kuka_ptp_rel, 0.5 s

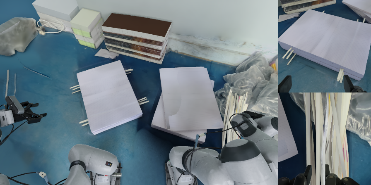R joints -6 -19 -65 -153 -18 151 -37, 197 -656 158, 18 -6 -98, -31 -95 0, 27. L joints -17 -58 72 -128 8 104 85, 274 594 368, 52 -50 -69, -70 -72 0, 89. Camera -86 21 1237, 47 0 -88, -1 -100 -1

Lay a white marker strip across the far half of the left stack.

R: PTP_REL {A1 0.52, A2 0.51, A3 -0.63, A4 -0.16, A5 0.27, A6 0.72, A7 -0.35}
R: GRIP(26.8)
